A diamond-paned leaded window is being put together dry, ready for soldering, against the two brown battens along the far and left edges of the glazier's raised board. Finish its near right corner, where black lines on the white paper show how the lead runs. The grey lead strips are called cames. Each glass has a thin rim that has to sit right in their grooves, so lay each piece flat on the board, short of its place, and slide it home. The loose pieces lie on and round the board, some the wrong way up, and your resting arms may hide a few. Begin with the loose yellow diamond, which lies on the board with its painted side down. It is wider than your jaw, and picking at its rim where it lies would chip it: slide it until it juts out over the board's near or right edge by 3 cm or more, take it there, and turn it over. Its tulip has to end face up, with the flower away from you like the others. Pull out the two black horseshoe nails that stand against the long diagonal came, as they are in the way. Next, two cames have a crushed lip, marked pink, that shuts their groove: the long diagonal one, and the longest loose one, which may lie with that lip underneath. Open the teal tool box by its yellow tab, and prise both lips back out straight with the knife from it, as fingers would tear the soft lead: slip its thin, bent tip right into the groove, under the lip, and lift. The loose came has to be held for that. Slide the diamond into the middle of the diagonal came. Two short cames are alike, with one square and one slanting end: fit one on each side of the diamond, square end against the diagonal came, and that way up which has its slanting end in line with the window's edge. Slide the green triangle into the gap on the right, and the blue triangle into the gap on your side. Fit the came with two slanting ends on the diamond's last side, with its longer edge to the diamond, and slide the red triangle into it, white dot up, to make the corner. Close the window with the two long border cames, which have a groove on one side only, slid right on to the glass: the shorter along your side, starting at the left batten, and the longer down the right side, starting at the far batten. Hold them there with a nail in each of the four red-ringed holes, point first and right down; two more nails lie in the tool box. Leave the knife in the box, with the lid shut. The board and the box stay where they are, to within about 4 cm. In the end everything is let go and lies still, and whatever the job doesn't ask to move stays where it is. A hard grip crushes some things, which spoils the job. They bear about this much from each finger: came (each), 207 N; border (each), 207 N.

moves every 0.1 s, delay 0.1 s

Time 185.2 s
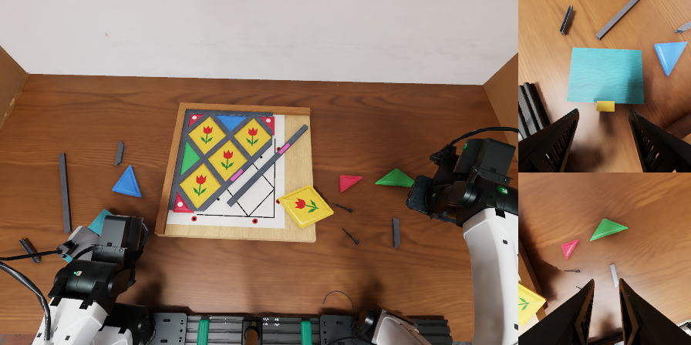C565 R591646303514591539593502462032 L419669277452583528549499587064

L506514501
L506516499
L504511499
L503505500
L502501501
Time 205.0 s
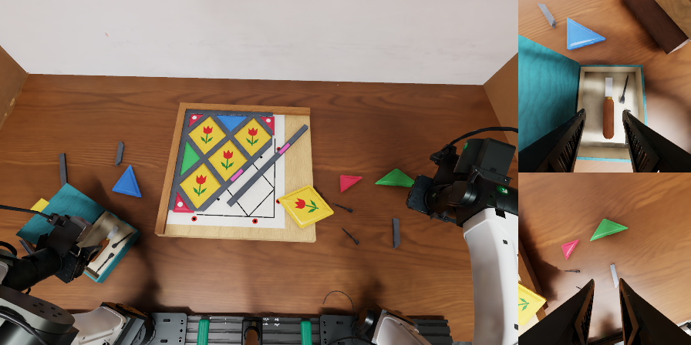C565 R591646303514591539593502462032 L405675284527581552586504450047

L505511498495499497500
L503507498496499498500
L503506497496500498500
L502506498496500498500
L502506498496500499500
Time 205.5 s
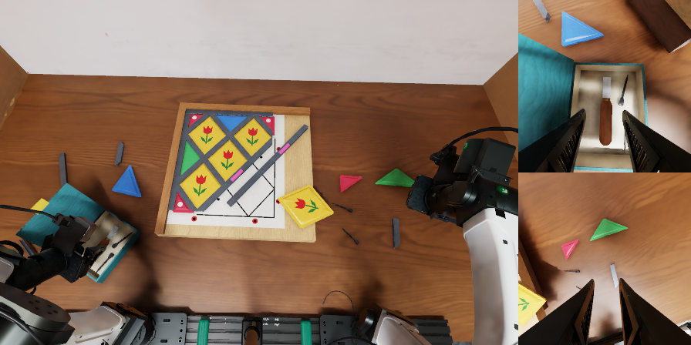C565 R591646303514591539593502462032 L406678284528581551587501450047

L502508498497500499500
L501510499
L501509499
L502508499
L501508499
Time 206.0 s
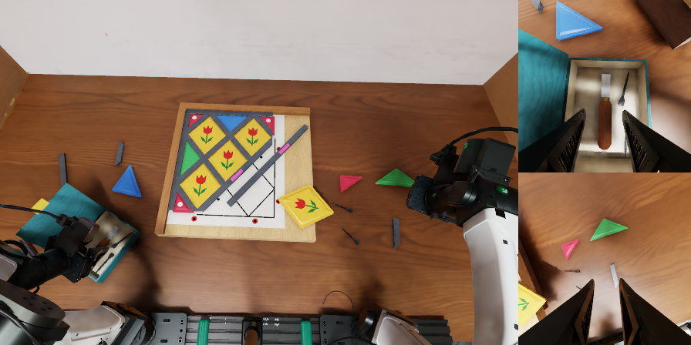C565 R591646303514591539593502462032 L406680284528582549587500450047

L502508499
L502509499
L501509499
L502509499
L502506499
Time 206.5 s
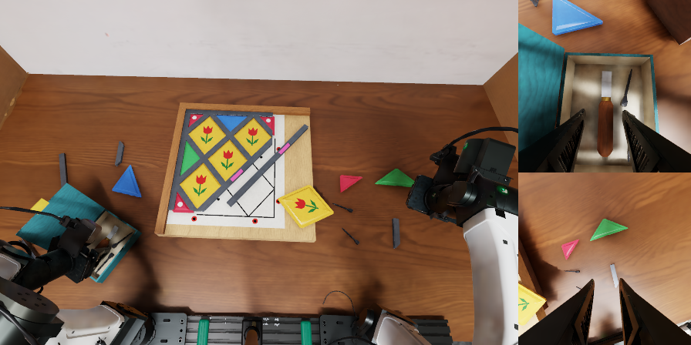C565 R591646303514591539593502462032 L406683284528582549587500450047

L502503499
L501502500
L501502500
L501502499
L501502499
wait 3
L501501499499500499460
L501501499499500499460
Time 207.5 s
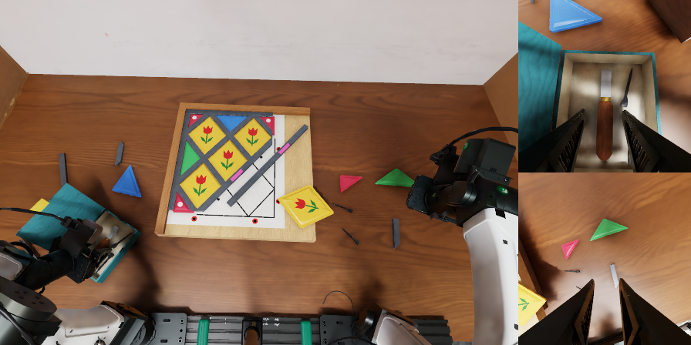C565 R591646303514591539593502462032 L406684284529582549587499450036

L500502499499500500476
L501502499499500500484
L501501499499500500484
L501502499499500500483
L501502499
L501501499
L501502499
L501502499
L501492499501500504490
L500483499504500509490
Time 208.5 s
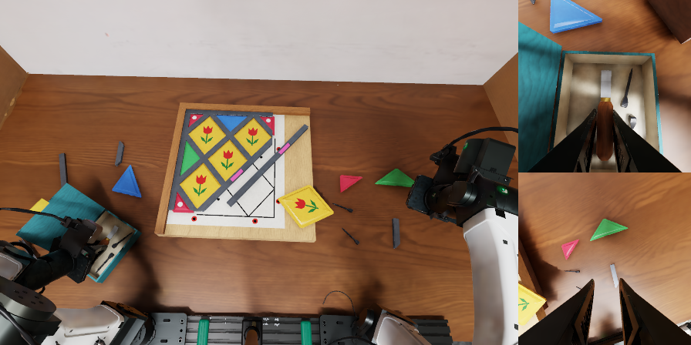C565 R591646303514591539593502462032 L406684284529582549587500450018

L499475500506500514490
L496468502508500517490
L497467502508500516490
L498468502508500515490
L500479501506500510490
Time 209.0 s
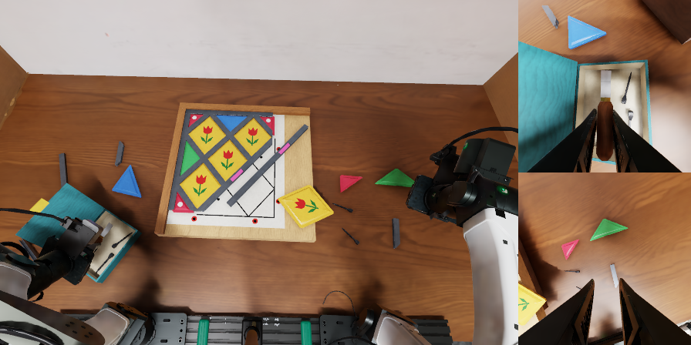C565 R591646303514591539593502462032 L405675284513582556585520451018

L501488501503500505490
L510474508497499498490
L517453517493497494490
L517442531491493496490
L516443539490489498490
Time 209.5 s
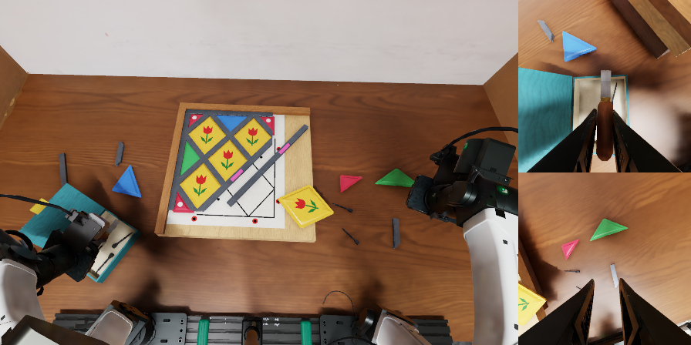C565 R591646303514591539593502462032 L412666286517585551583515447018

L523464533488485498490
L524480528487483498490
L524490525487481499490
L514491519491483500490
L515490518494483502490
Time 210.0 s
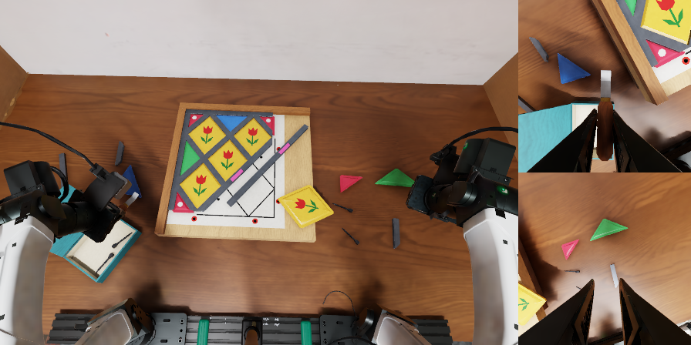C565 R591646303514591539593502462032 L426658299517592536587503450018

L521488519495484503490
L529488522495485503490
L518487519497485503490
L519488517499484504490
L524487517500485505490
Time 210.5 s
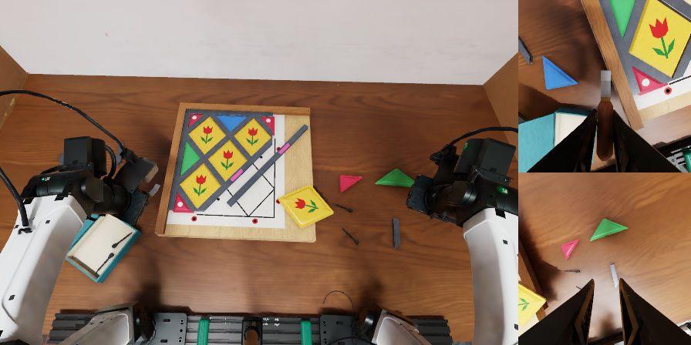C565 R591646303514591539593502462032 L438658304512596527592500460018

L532487518501485505490
L521486516502486504490
L521487514504485504490
L526486514505485505490
L534486515506485504490
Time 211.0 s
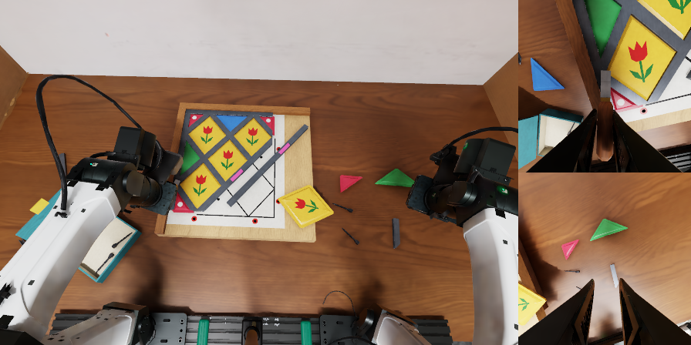C565 R591646303514591539593502462032 L454658307504597524595503470018

L524486514507486503490
L523485512508486503490
L528485512510486503490
L537484512511486502490
L526485512510487501490
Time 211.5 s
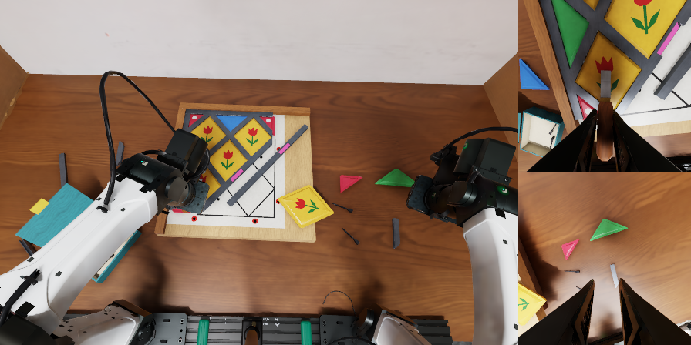C565 R591646303514591539593502462032 L467659308498597526597508478018

L526484511512486500490
L530484509513487499490
L538484507514487498490
L528484508513488498490
L528485507514488497490
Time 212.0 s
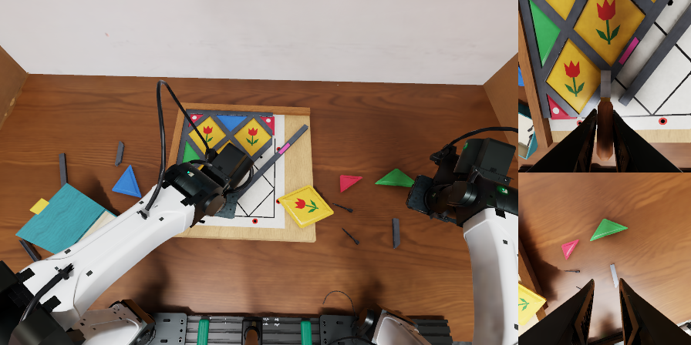C565 R591646303514591539593502462032 L481659306495594533599510487018

L531485504515488496490
L538486501516488495490
L528486504513489495490
L526490504514489494490
L526493504514490493490
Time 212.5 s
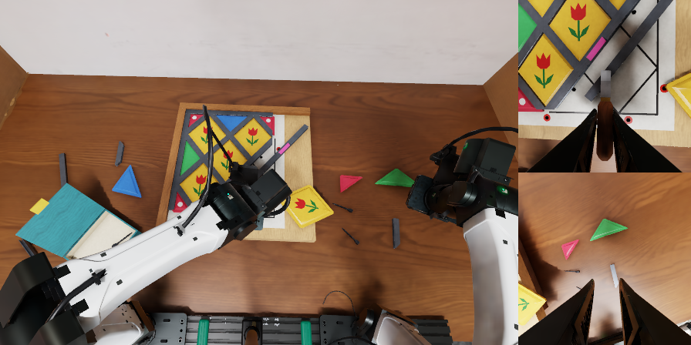C565 R591646303514591539593502462032 L494660303495591542600508496018

L526497500513491494490
L518500499510492496490
L510499501509492497490
L505501503508493498490
L502503504507494499490
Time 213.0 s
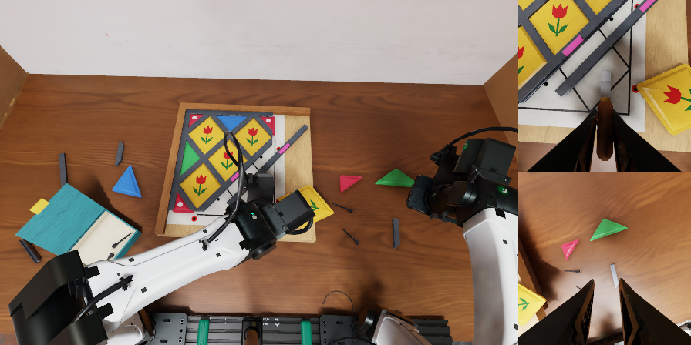C565 R591646303514591539593502462032 L505661301499586551600500502018

L501505504506496500490
L500503503505497500490
L498499504505497501490
L497496505504497501490
L497498506504498501490
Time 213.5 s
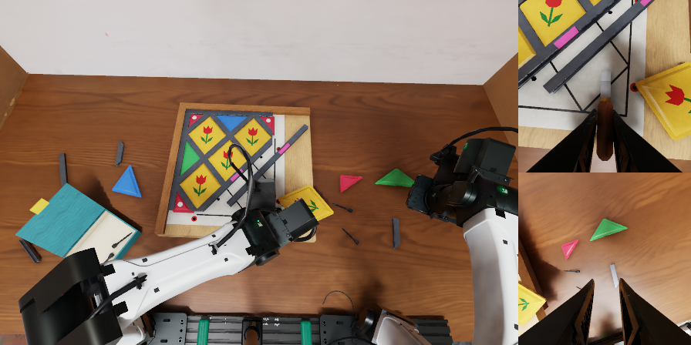C565 R591646303514591539593502462032 L507665300499585553600498505018

L497500506504498501490
L497503505504498501490
L496503505504498502490
L496499505504498502490
L496499504503498502490
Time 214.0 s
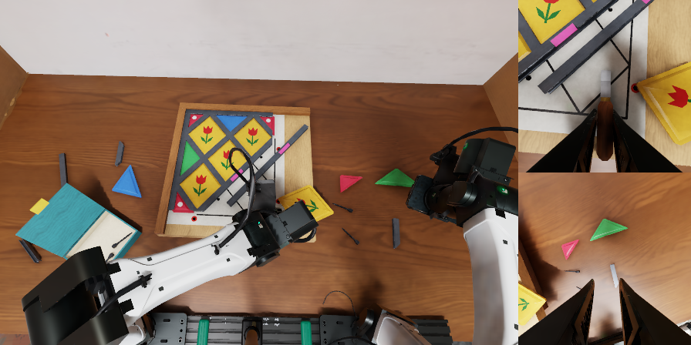C565 R591646303514591539593502462032 L507666301499584554600497505018

L496499504503499502490
L496499504503499502490
L496499504503499502490
L496499503
L497499503
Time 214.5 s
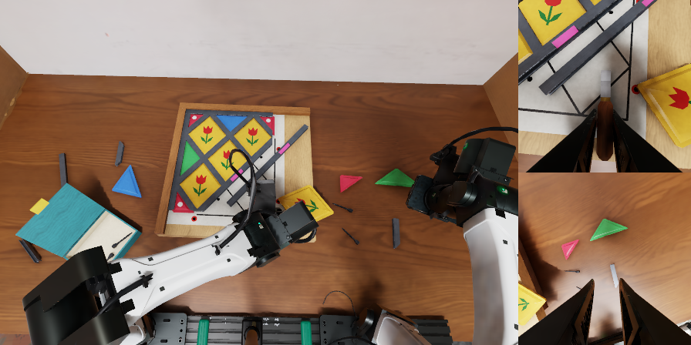C565 R591646303514591539593502462032 L507666301499583555600498506018

L498499502
L499499502
hold
hold
hold
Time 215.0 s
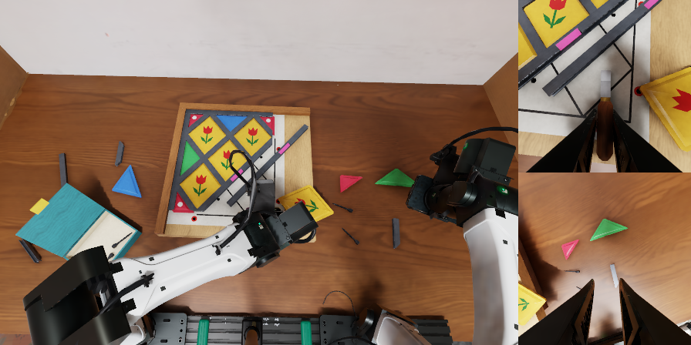C565 R591646303514591539593502462032 L506666302497583556600499507018

L501499500500500499524
L501499500500500499524
L501490500501500497518
L501480500503500494500
L501471499504500491500
L501464499505500489500
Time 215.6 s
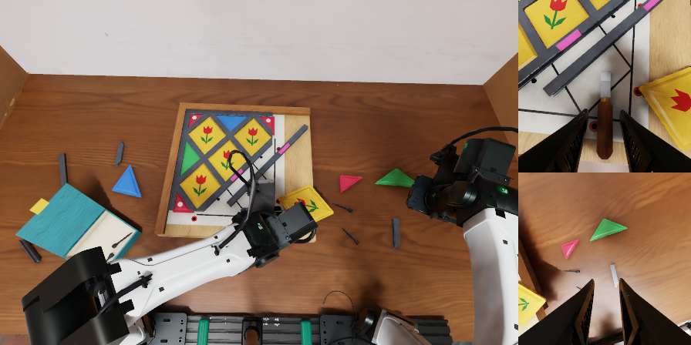C565 R591646303514591539593502462032 L506665302498582557600497506040

L502472500504500491500
L501484499502500495500
R479502506500497498506 L487485510498511497500
R457505512500493497506 L473478522495522496500
R440507514501492497500 L464475529498533496500
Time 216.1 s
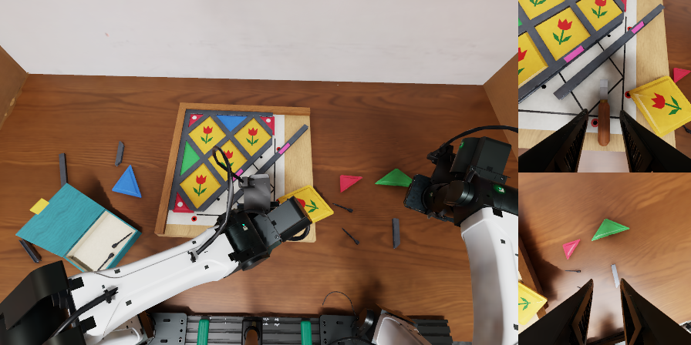C565 R587646304513591540594501466036 L504658304506581559599490504040

R439509510501494496500 L468478528502543496500
R441509506503496496500 L474487520508548500500
R442509504504497496500 L479491517514550501500
R443509500504498496505 L483489513520549502500
R443509498505498496500 L485486513525547503500
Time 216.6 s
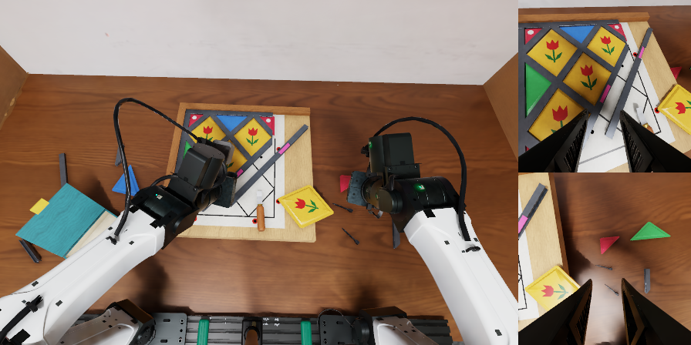C565 R559648309508589545599499484038 L485652320530574559594488467040

R444511496505498496500 L497487503519536502500
R444513494505498497500 L507488494511526501500
R444513491506498497500 L512489491506517499500
R444512489507498498500 L509488494504510497500
R445512487508497499500 L506488496503507497500
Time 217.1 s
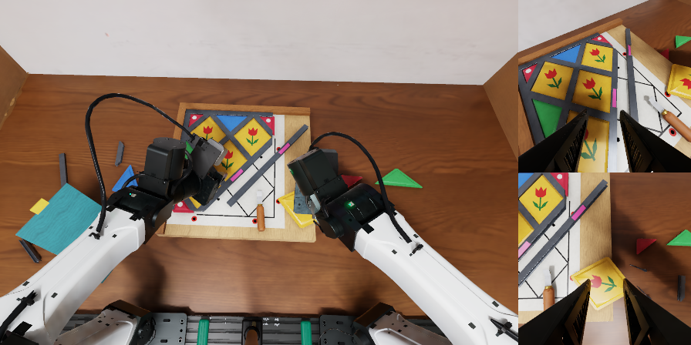C565 R531650307503585553600498498042 L481652322546567558579499438041

R446512485509497500500 L504488497503505497500
R447514482510496501500 L503490498502503497500
R448517480509496501500 L503494498501502498500
R471515486506499499500 L501497499
R492511494504502498500
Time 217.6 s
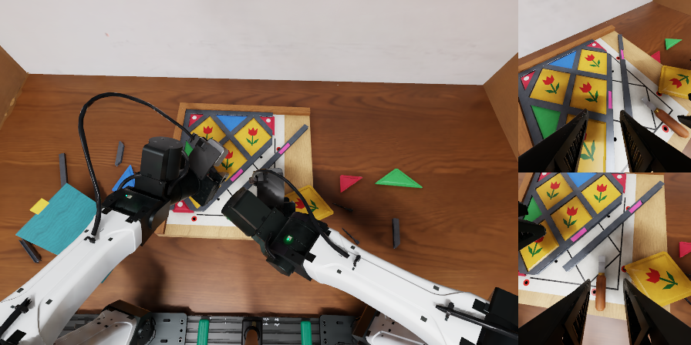C565 R505654300491578562599503511042 L483649321551564557575499434041

R504505499503504498500
R506505500502503498500
R505505499501502497500
R505505499501502497500
R503504499
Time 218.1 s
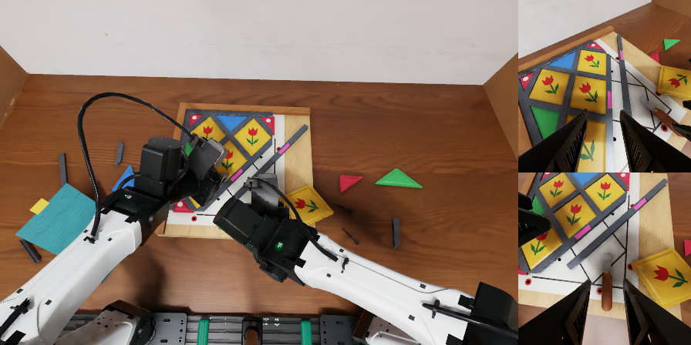C565 R504655300492577564600503509042 L483649321551564557575498434041

R502504499
R501503499
hold
hold
hold
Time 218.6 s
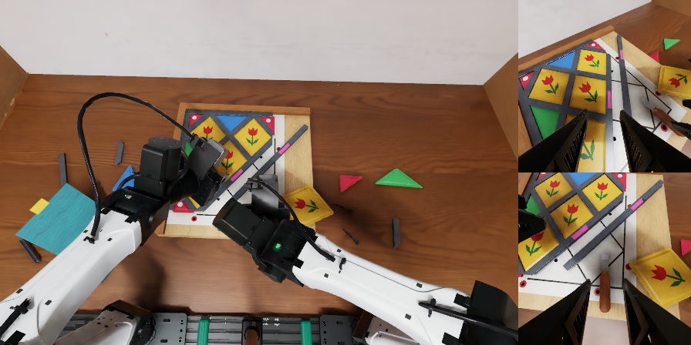C565 R504656300494576565600501508042 L483649321551564557575498434041

hold
R499509499
R498516498
R498519498
R498512499
R498508501
R498506502
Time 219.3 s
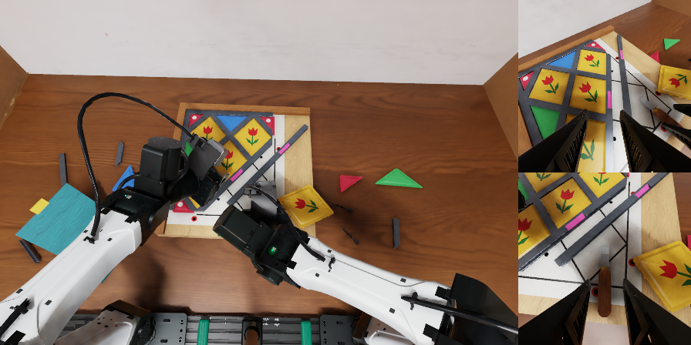C565 R504662299495577564600499508042 L483649321551564557575498434041

R499508501
R499508501
R499507501
R498507502
R498505502
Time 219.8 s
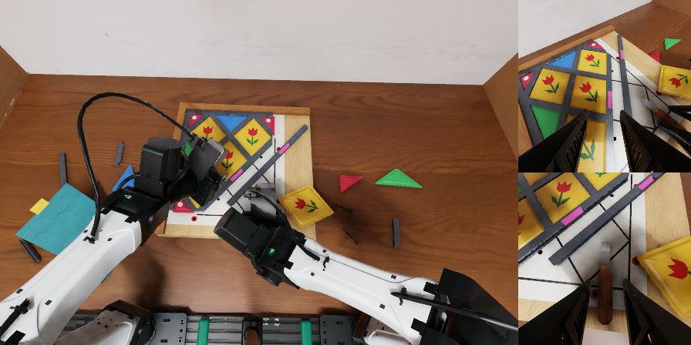C565 R504666299495577564600500508042 L482649321551564557575499434041

R499502501
hold
hold
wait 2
R499501501500500501460
R499501501500500500460
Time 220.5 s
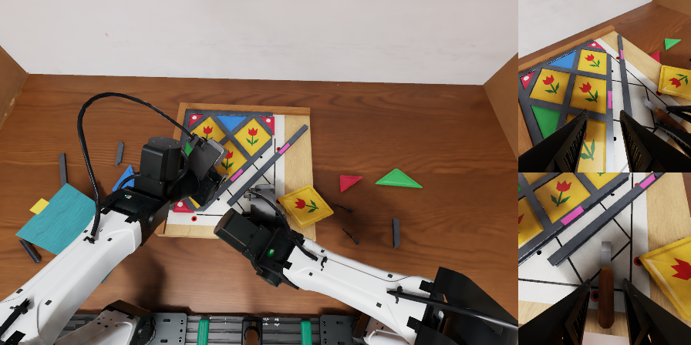C565 R504666299495576565600500508030 L482649321551564557575499434041

R500501500500500500481
R500501500499500500483
R500501500499500500483
R500501500499500500483
R499487500502499504490
R499473500505499509490
R507463506502495506490
R513455514499491501490
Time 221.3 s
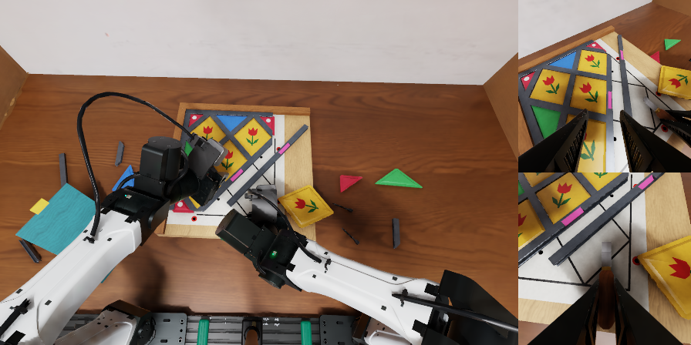C565 R504665299493576565600502508018 L483649321551564557575499434041

R525462527492483491490
R528466537488475487490
R531472541485467488490
R531480540483460490490
R530487539484456494490
